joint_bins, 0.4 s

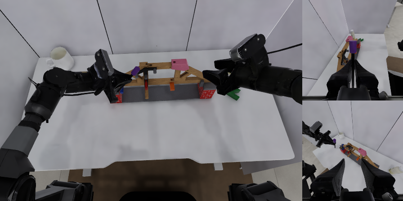R joints 17 70 -81 32 58 -32, 294 -130 413, 57 62 -54, 69 -71 -9, 43. L joints -7 80 -65 -60 55 94, 334 115 305, 39 -76 -51, -92 -36 -17, 8. Camera -5 23 834, 44 2 -90, 1 -100 -2

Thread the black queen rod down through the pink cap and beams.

139 150 94 159 129 97 109 100 135 112 80 119 139 0
